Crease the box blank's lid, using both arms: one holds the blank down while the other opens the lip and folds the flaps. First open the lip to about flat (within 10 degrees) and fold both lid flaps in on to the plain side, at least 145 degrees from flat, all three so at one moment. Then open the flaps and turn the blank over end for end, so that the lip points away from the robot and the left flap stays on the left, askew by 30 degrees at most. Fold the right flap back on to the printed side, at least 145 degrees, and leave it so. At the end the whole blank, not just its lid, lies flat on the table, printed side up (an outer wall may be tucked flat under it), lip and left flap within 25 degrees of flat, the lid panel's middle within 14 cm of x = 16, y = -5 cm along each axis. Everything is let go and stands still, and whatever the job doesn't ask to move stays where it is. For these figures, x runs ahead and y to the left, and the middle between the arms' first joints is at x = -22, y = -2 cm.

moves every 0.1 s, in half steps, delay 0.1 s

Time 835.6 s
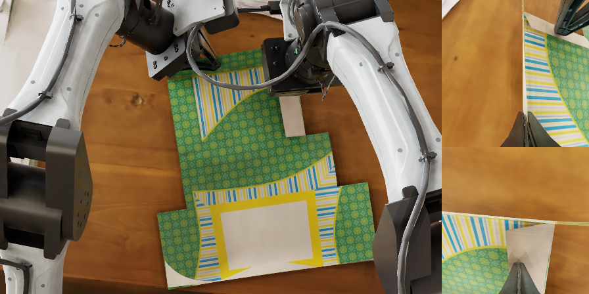C579 R524720311478597496596522515000 L502720318567572482515463408002

R507512495
R505510494
R504506496
hold
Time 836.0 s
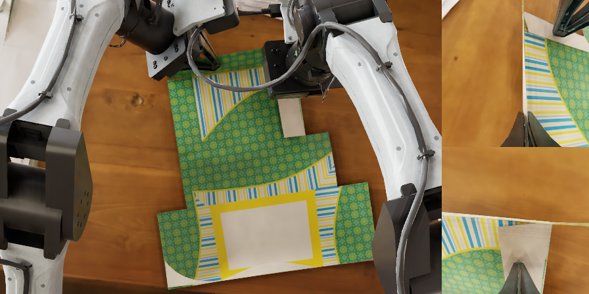C579 R524721310479598495597521514000 L502720318567572482515463408002

hold
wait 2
R500510500 L500516502498500500498
R500522500 L499534506496500500498
R500530500 L499546506494500499498
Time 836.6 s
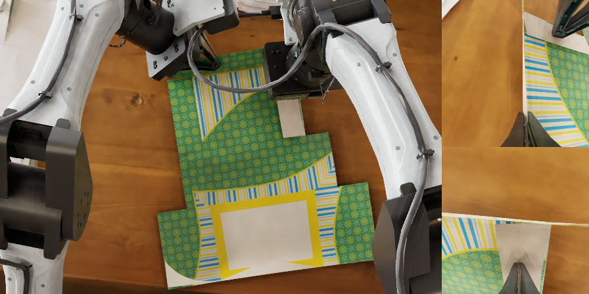C579 R524722310480598494597521514000 L502720318567572482515463408002

R500532502 L501560506492502499498
R500532504 L504556504492502499528
R500528504 L504544504494502497528
R497524506 L503526506498502498518
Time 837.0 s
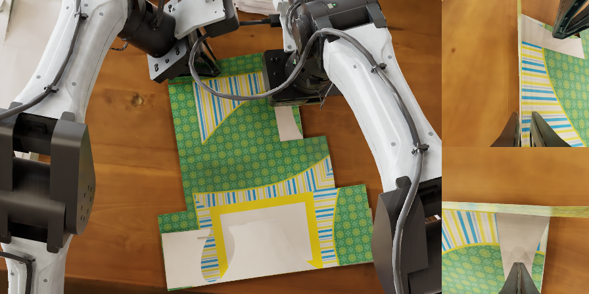C579 R525728309480598494597521514000 L502724318566572480516460410020

R497520506 L503518506
R497514508 L505518507
R499514506 L501516510512502499500
R500516504 L499512512526502501500
